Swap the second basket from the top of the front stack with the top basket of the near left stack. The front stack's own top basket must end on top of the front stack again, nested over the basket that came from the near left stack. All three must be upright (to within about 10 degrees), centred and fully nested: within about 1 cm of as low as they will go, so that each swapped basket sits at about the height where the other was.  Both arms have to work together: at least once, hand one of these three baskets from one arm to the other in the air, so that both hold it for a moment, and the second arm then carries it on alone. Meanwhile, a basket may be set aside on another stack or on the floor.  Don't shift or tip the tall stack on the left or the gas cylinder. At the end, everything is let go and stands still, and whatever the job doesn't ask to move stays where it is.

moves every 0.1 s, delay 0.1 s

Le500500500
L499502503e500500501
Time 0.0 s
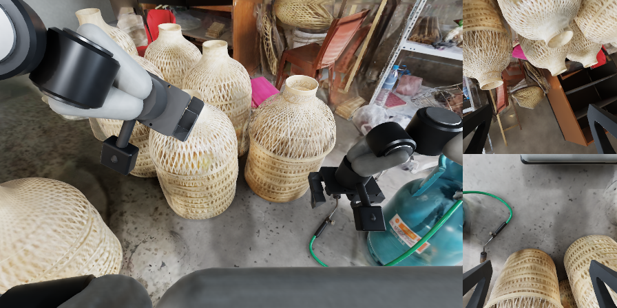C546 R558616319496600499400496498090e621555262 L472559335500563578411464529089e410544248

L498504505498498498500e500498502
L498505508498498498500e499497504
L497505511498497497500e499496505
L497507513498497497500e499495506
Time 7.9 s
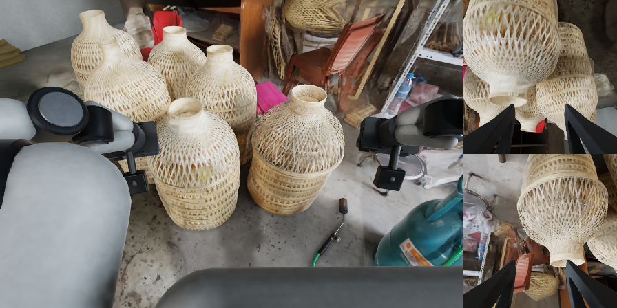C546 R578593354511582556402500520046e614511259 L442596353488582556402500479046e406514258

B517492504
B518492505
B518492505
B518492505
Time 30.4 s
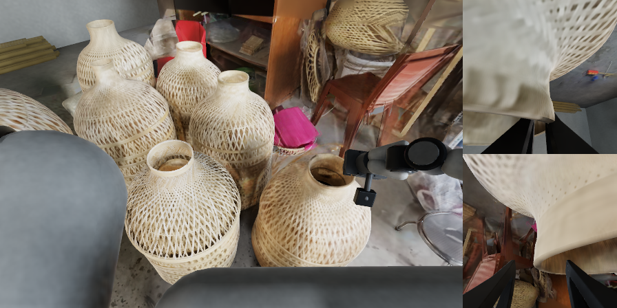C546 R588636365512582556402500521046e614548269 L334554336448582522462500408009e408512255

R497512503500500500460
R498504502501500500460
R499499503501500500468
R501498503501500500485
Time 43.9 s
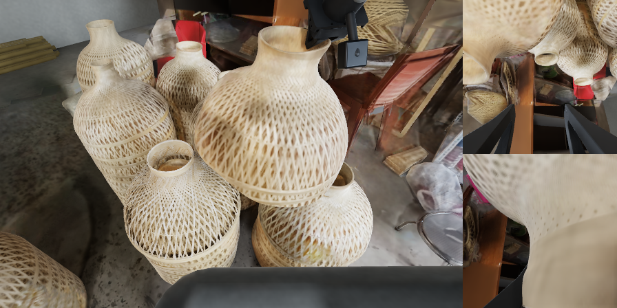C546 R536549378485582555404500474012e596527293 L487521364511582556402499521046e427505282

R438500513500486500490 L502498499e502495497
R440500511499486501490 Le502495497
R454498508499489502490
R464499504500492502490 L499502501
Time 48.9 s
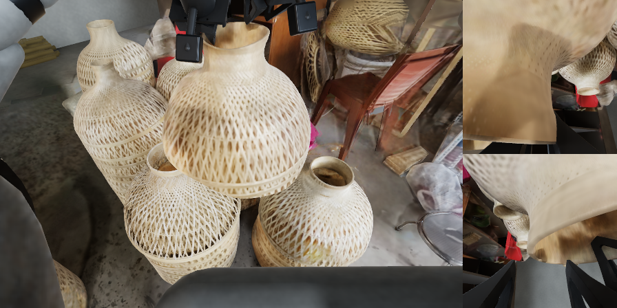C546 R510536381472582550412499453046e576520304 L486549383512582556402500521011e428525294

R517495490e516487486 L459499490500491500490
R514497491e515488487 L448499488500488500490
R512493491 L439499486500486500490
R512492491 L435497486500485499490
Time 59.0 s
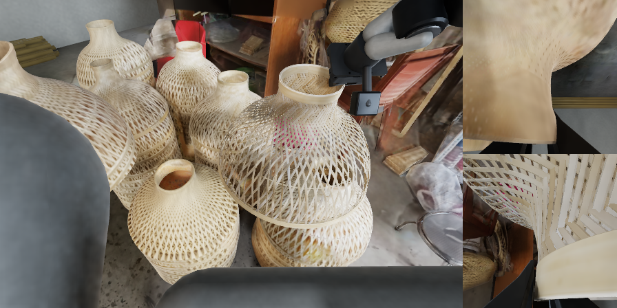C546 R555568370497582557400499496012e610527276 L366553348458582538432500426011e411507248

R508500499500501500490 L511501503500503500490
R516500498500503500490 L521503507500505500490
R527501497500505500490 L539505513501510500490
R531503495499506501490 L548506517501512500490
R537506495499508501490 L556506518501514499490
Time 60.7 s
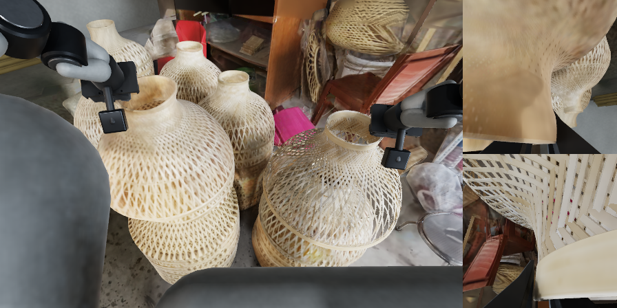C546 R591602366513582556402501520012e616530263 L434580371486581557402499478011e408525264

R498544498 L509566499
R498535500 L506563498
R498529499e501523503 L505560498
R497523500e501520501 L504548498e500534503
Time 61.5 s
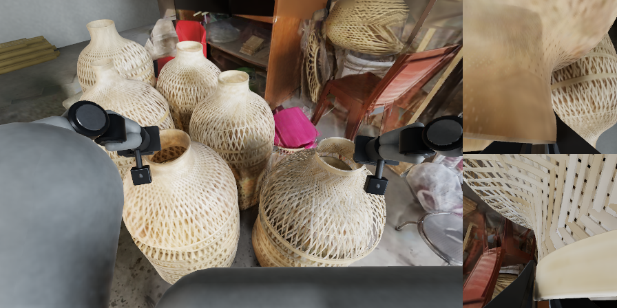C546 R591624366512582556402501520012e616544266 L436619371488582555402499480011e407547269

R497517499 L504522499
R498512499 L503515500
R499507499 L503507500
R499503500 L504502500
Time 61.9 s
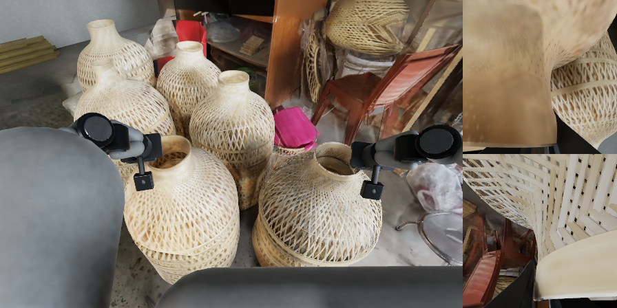C546 R590628366512582556402501520012e616548266 L436625371488582555402499480011e408551269

R499502500 L504501500
R500502500 L504502500
R500502500 L504502500
R500502500 L504501500
L503500500
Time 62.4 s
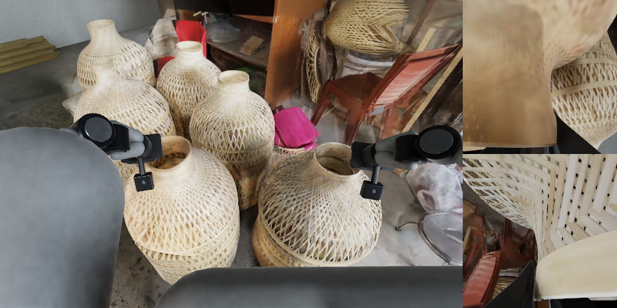C546 R590628366512582556402500520012e616548266 L436625371488582555402499480011e408551269

L502500500
hold
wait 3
R500500500500501500536 L501500500501500500536
R500500500500501500536 L501500500501500500536
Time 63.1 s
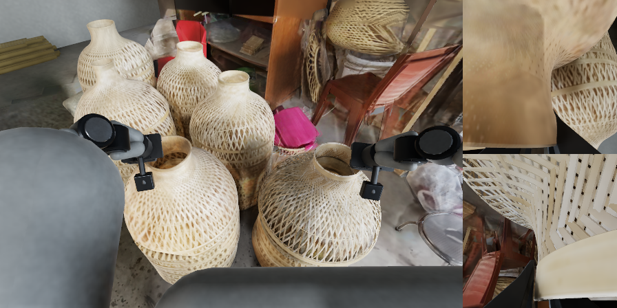C546 R590629366511582556402500520015e616548266 L437625371488582556402500480014e408551269

R499501498500500500529 L500501498499501501529
R500501498499500500508 L498503497498500501509
L498502498
R499501498
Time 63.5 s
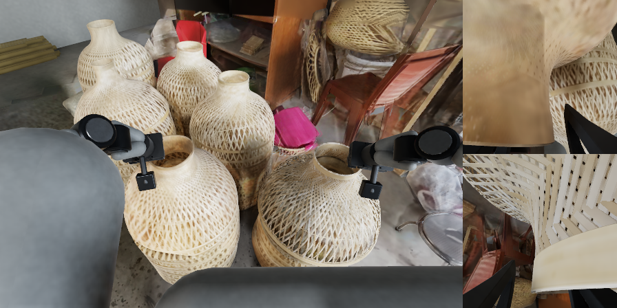C546 R590628366511582557402499521046e616548266 L438624371489582557402501480045e408551269

hold
R500489499 L498489499
R500477500 L498478500
R500463500 L499463499
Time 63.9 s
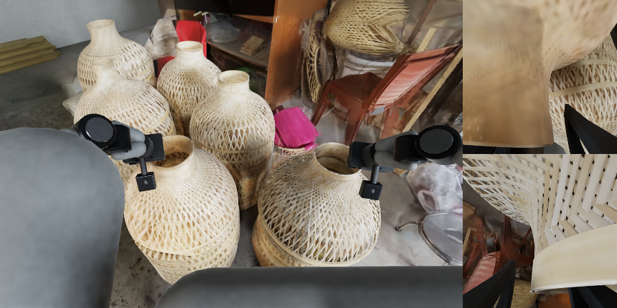C546 R590627366511582555402499521046e616546266 L438624370489583555402501480045e407549269

R500456499 L499454498
R494457489 L505454488
R488460480 L509459479
R484466473 L513464474
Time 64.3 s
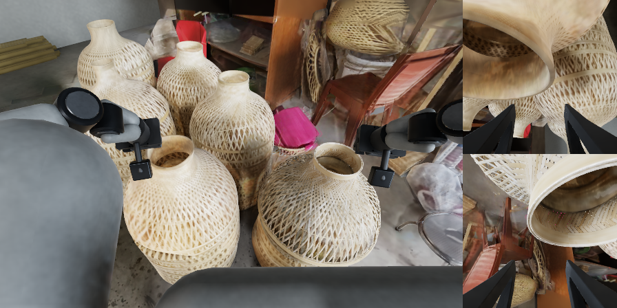C546 R587611363511582556402499520046e617535263 L441608367490583555402501481045e406538266

R485470471 L512469470
R489476477 L509475476
R492480483 L506480483
R497490492 L501489492
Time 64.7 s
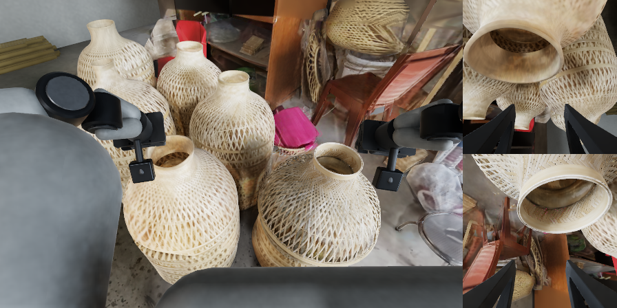C546 R580601353511582556402499520046e616522256 L447598356490582556402501481045e406525260

R499496497 L500495496
L498498500
hold
hold
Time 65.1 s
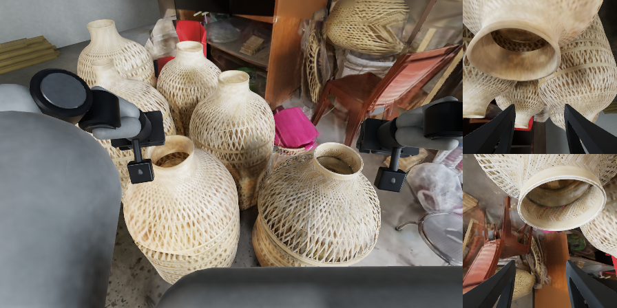C546 R580599351511582556402500520046e615519255 L447596355489582556402500481045e406523258

hold
hold
hold
hold
hold
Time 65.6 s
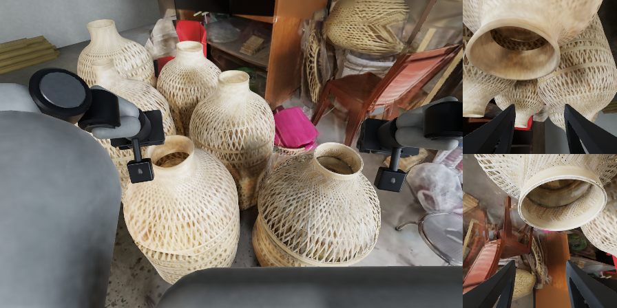C546 R580599351511582556402499520046e615519255 L447596355489582556402500480045e406523258

hold
hold
hold
hold
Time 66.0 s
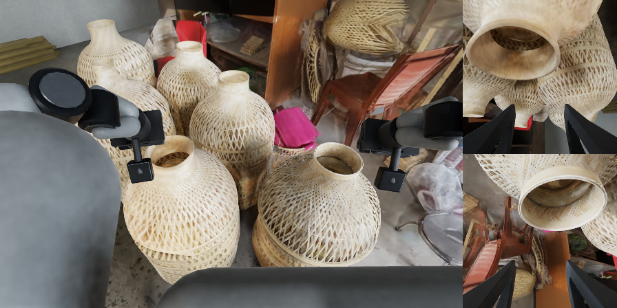C546 R580599351511582556402499520046e615519255 L447596355489582556402500480045e406523258

hold
hold
hold
hold
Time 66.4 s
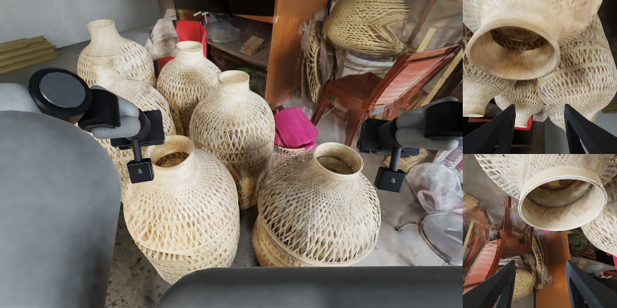C546 R580599351511582556402499520046e615519255 L447596355489582556402500480045e406523258

hold
hold
hold
hold
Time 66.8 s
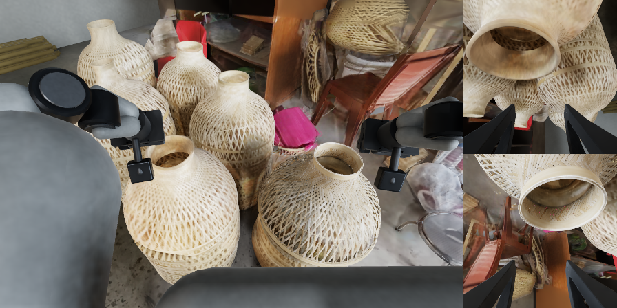C546 R580599351511582556402499520046e615519255 L447596355489582556402500480045e406523258

done
